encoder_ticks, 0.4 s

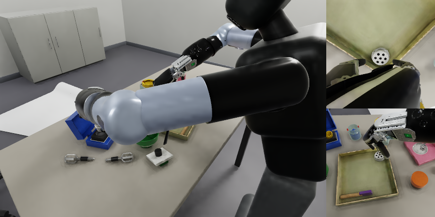R joints -107 -34 96 -79 6 25 33, 393 -8 45, -1 1 -100, 65 76 0, 55, tips 1 8 146, -9 79 135, -10 40 76, -28 43 76, -45 48 72. L joints -80 62 -68 -64 -12 -2 -33, 455 295 69, 0 -1 -100, 92 -39 1, 33, tips -21 16 141, -11 64 127, 0 49 79, 16 48 69, 34 54 70. Camera -32 591 496, 49 -67 -56, -81 -59 0
832,1656,3136,1144,2111,2328,2423,55,1,8,146,-9,79,135,-10,40,76,-28,43,76,-45,48,72,1142,2752,1280,1323,1913,2029,1671,33,-21,16,141,-11,64,127,0,49,79,16,48,69,34,54,70

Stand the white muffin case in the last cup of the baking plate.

836,1663,3142,1153,2118,2331,2420,62,1,8,146,-9,79,135,-10,40,76,-28,43,76,-45,48,72,1149,2744,1277,1335,1908,2026,1681,0,-21,16,141,-11,64,127,0,49,79,16,48,69,34,54,70
